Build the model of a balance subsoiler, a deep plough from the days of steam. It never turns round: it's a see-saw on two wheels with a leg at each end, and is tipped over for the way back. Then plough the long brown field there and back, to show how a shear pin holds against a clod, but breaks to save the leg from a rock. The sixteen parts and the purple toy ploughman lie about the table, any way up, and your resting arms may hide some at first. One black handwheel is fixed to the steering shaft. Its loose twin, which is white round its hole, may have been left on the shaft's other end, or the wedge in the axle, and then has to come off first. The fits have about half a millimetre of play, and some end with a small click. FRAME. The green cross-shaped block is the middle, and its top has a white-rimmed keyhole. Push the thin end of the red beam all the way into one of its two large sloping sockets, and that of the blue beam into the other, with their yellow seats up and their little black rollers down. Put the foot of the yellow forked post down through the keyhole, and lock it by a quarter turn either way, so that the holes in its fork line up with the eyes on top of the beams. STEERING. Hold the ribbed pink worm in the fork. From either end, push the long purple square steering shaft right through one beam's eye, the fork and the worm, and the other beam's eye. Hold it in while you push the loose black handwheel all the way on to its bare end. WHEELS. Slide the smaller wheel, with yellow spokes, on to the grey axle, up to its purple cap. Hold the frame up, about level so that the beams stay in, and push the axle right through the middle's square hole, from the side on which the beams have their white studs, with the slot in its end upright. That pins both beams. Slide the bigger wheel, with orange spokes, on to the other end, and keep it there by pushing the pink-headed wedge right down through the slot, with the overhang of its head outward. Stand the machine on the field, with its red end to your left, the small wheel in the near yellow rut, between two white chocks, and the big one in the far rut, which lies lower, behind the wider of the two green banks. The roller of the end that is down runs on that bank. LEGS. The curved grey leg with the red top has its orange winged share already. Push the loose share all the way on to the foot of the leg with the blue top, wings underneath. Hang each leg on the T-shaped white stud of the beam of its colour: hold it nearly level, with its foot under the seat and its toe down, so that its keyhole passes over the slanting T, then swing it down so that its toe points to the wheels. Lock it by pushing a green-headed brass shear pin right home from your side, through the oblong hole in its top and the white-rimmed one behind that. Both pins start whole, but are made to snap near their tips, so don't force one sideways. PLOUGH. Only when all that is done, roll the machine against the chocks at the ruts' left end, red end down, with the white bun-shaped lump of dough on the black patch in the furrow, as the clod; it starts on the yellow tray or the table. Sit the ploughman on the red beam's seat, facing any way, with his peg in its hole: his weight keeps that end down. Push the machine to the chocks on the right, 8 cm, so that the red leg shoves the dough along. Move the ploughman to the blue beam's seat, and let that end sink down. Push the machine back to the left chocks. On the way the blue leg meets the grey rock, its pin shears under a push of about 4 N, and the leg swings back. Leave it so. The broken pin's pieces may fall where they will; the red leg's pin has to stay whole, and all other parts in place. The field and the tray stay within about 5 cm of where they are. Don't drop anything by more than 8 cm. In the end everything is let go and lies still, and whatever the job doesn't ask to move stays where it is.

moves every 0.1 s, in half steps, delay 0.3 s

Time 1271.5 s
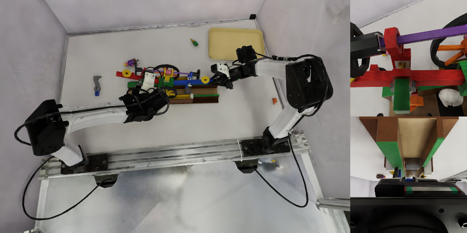C569 R536701370415552496504500400014 L464683356484548586593536497035

L493470477
L491472481
L492472483
L492472483
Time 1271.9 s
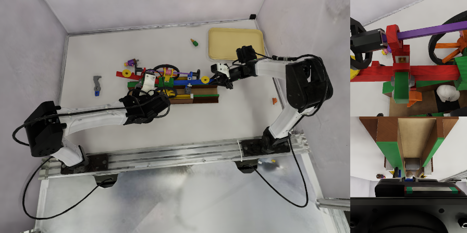C569 R536701370415552496504500400014 L464681354485548586593536497035

L492472483
L494476485
L495486491
L496498497
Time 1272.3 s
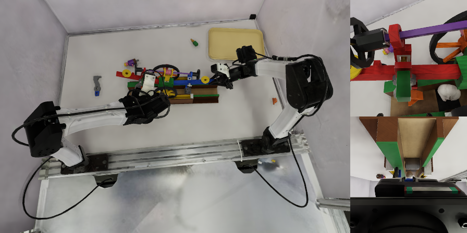C569 R536701370415552496504500400014 L464680353485548587593536497035

L498506498
L500506500
L502506500
L502506500
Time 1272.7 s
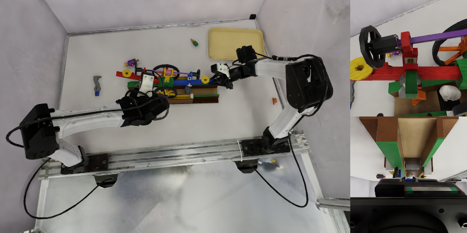C569 R536701370415552496504500400014 L463677352485545588593536498035

L502506500
L502506500
L502506500
L502506500
L502504500
L502504500
L502504502
L502504502
L502504500
L500504502
L500504502
L502504500
R498496500 L485508494495500505500
R496494501502500500490 L470514488489500510500
R496498501 L434512487485498510500
R498500500 L397512487483496510500
R497482506505500495490 L361512500473494508505
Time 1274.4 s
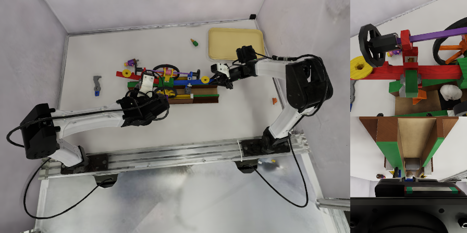C569 R536701370415552496504500400014 L463678351484546588593537498035

R495462511511498490490 L345506517464490505505
R493454511510498487490 L340534525436486505500
R495450511510498483490 L343570521412484506500
R497452508510498483490 L351590502388484493500
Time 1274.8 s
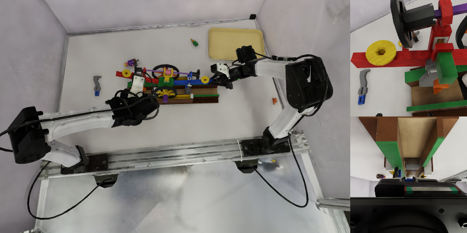C569 R536701370415553496504500400014 L446679352478552582592539500040

R499452508508498483490 L365584488377480474500
R499452508508500483490 L382576490382478449500
R499452506506500483490 L390574495392476432500
R499450506506500483490 L413582514420484432500
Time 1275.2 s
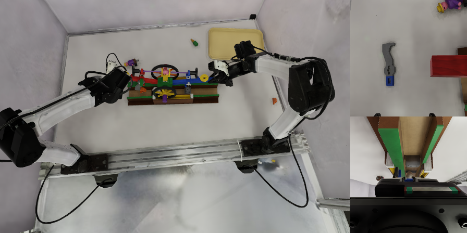C569 R535697370420559496505500400014 L422686358467576556592539502040

R499450506506500483490 L436582533447492436500
R497456506504500481490 L468580520467500448500
R497462504501500480490 L487572510478504459500
R496468503499500480490 L504540501490506473500
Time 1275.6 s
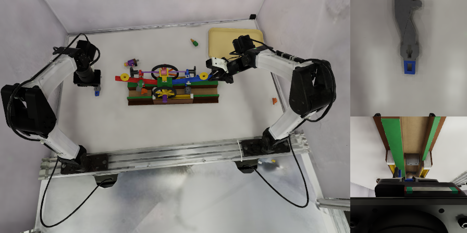C569 R535692370426567496505499400014 L397700365485599507598515511040

R496472501498500482490 L515512508502506484500
R496472501498500482490 L515494508507504489500
R494472503498500482490 L513492504505502491500
R494480503498500486490 L510492499503502492500
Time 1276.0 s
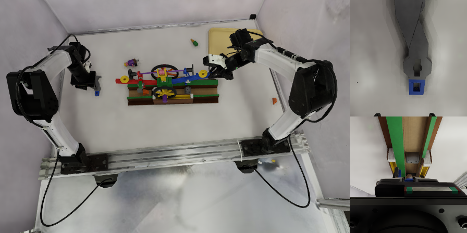C569 R534688370431573496505499400014 L395709366497600498599504510040

R496488503499500492490 L510492497501502492500
R500496502 L510492497501502492500
L509492495501502492500
L509492495501502492500
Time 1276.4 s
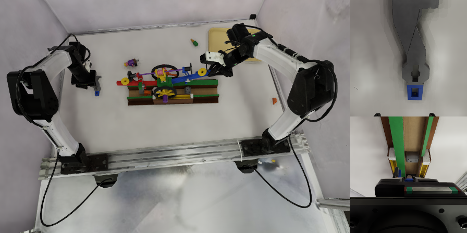C569 R533684370437578496506499400014 L395709368497600500599503510040

L507492495
L505492495
L503492496
L499492494
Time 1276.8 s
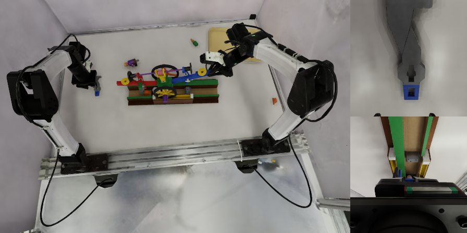C569 R533684370437578496505499400014 L396709368500600500600500509040

L499496494
L499500494
L497502494
L497502496
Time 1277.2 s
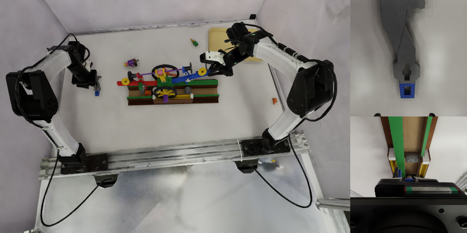C569 R534684370438578495505498400014 L397708368501600501600499508040

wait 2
R500498500501500504523 L496514499500500500495
R502496498503500506523 L492524499500502500495
R500498498501500504521 L490536497500498502500
R500502498500500500500 L487540506503494504500
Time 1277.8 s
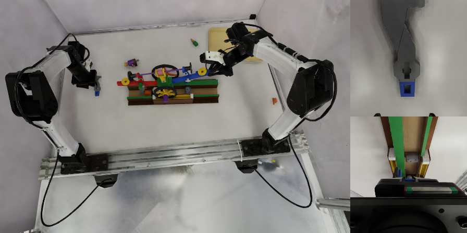C569 R534684370438578495505498400014 L397708368501600501600499508039

R516484500502500500500 L489544512504494503500
R531464506506500501500 L490548515504494503500
R565474505507502493500 L492554515
R595488503506506485500 L492558513
